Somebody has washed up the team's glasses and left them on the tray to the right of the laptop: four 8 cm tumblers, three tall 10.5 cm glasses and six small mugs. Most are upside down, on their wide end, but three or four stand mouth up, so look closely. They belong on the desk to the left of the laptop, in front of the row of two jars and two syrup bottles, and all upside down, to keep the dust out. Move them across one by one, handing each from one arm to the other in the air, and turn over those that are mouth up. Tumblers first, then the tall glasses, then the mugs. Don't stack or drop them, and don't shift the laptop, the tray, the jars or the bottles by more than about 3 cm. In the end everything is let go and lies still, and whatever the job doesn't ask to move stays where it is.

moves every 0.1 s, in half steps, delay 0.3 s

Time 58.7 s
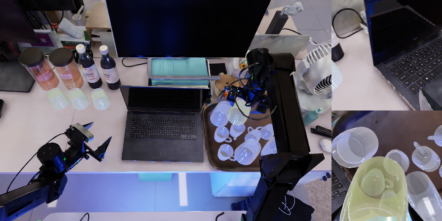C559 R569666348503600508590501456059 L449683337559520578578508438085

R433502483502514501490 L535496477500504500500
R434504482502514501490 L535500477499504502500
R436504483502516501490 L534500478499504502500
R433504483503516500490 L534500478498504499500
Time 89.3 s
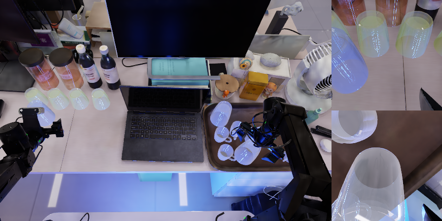C559 R583692321500600497566498425081 L396688350501551586600499500086

R502490501500500500460 L555490484507516501500
R502478501501500498460 L555490484507516501500
R500458503 L554492482507516501500
R500444503 L554492482507516501500
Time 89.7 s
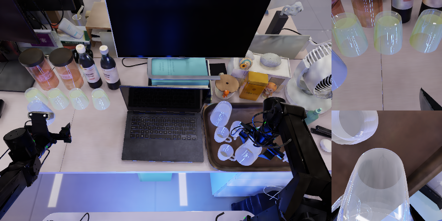C559 R583692321499600497566498425061 L406687346510548587599499490086

R496430502504502498490 L555492484507516501500
R491424498503502497490 L555490484507516501500
R477428499 L554492482507516501500
R464440499503502497490 L551492483507516501500
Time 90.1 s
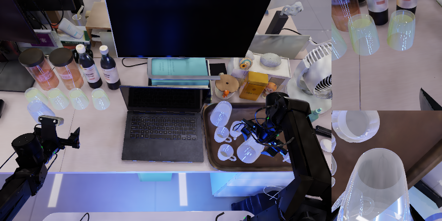C559 R584685322500600497566498425061 L416686342519545587598500479086

R445456501 L551494483507516501500
R435468500503502500490 L551492483507516501500
R426478501 L552492481508514499500
R426482501506504502490 L551492483508514499500
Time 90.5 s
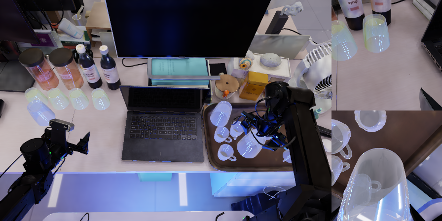C559 R579674323502600498566497425061 L427685339529541586595501468086

R428486502506506502490 L551492483507514501500
R427488504505506504490 L551490483507514501500
R425492503505504504490 L549492481507514501500
R423496501503504505490 L549492481508514499500
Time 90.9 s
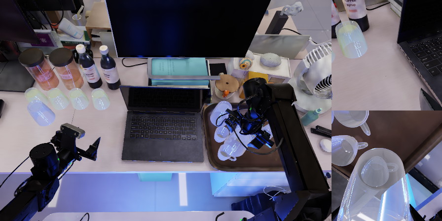C559 R565671323502600499566497425061 L438684334539538584590503457086

R424496504503504505490 L549492481508514499500
R424496507505504504490 L549490481507512498500
R422496506505504504490 L549490481506512499500
R422498506506504505490 L549490481506514499500
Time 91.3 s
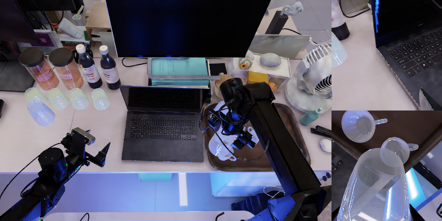C559 R551671323501600499566499425061 L448683330548535581585505447086

R424498504506504505490 L549490481506514499500
R422498506506504505490 L549490481508514499500
R422496506505504507490 L545492483508512499500
R424498504505504507490 L541492485506510499500
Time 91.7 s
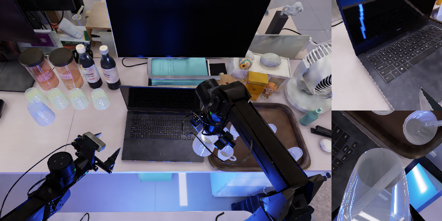C559 R536671323500600501565500424061 L458681325557532576578507438086

R422498503505504507490 L534492487506508499500
R421498502505504507490 L530492489506508499500
R422498503506504505490 L528490492506506499500
R423498501506504505490 L525492492506506499500
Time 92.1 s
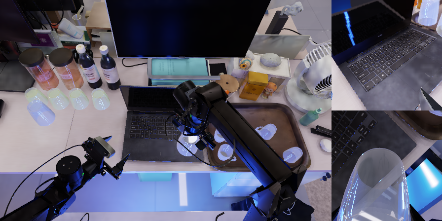C559 R522672323499600502565503424061 L467681321564529571572509431086

R431498502506502505490 L521490497506504499500
R436496502506502505490 L518490497504504498500
R446496505506504505490 L517492498
R453496503505504504490 L514492499503502500500
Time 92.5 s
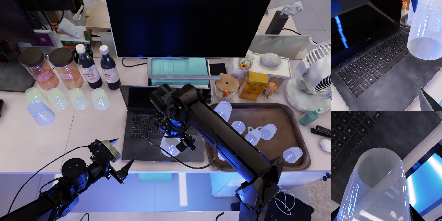C559 R508674323497600504564505424061 L472680318568528568568511427086

R463494503505502504490 L513492500
R467494502505502504490 L513492500503502500500
R475494502 L511494499
R477494502 L511492499504502498500
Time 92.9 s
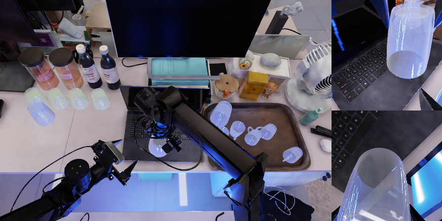C559 R498675323495600505564507423061 L474680317570527566566511426086

R480492502 L511492499
R483492502 L511492499504502498500
R484492500505500504490 L511494499
R484494500 L513494500503502500500
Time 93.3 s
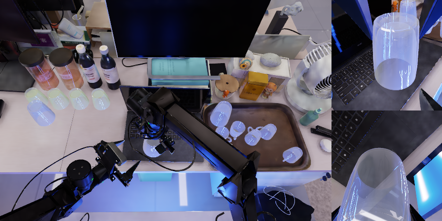C559 R493675323495600506563508423061 L476679316571527565564512424086

R482494503 L509494502
R480492502 L503494505
R487492503 L502494504
R494490501 L502494504
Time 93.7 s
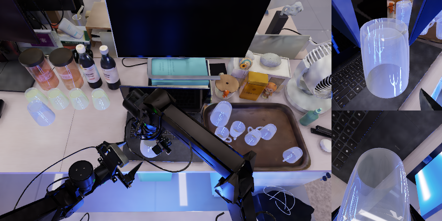C559 R491676323494600507563509423061 L478679315572527564563513423086

R497490503 L502494504
R497492503 L502494504
R497492503 L502494504
R497492503
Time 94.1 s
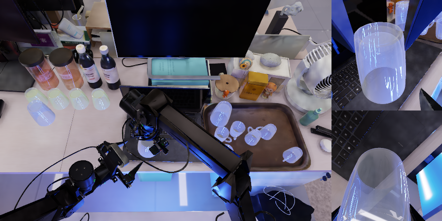C559 R489676323494600507563509423061 L478679315572527564563513423086

R497492503
R499494502
hold
hold
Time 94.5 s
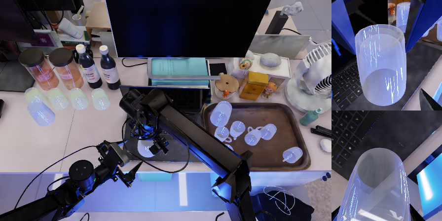C559 R489675323494600507563510423061 L479679316572526564563513424086

hold
L514508512500500497500
L529514524498500496500
L542514535498500493500
L546510538499500492500
L542508535499500494500
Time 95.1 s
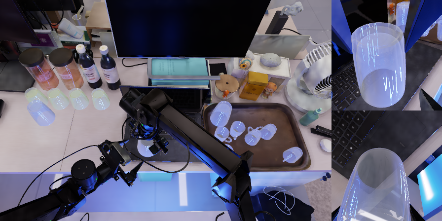C559 R489675323493599508563510423061 L480680317572526564563513423086

L537504531
L525502523
L517504517
L508504506500500497460
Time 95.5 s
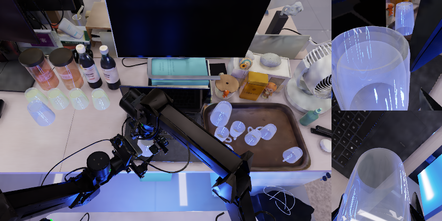C559 R489675323493599508563511423061 L489683324573525563563511423086

L502502501500500497460
L500500500498500499460
L498500499498498499460
L498502499498498499460
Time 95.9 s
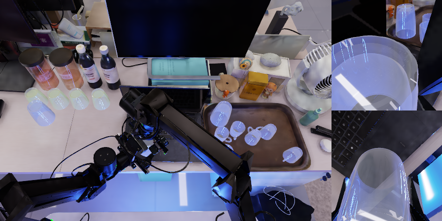C559 R489675323493599508563511423061 L492684327573524563563511423071

L498502499498500499460
R499500502500502500525
R500498500500502500525
R500498500500500500520
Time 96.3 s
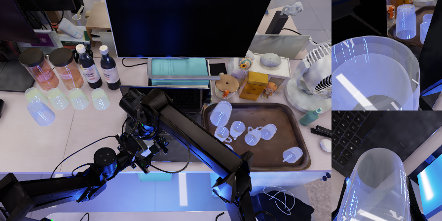C559 R489675323493599508563510423061 L492683327573524564563511423069

L502490501
R503490497 L492486494
R504476495 L482484485
R511470496 L465484479501496498490
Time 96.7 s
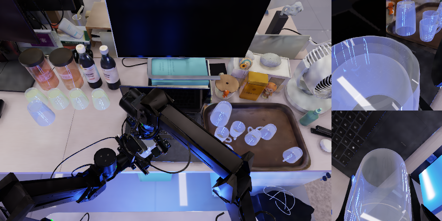C559 R489674323493599509562512423084 L492685326573526563563510423069

R518474494 L453488479500494500490
R534478503495500496500 L437494494498486499490
R546480507495500496500 L430498509498480499490
R558484515495500496500 L430500522498474499490
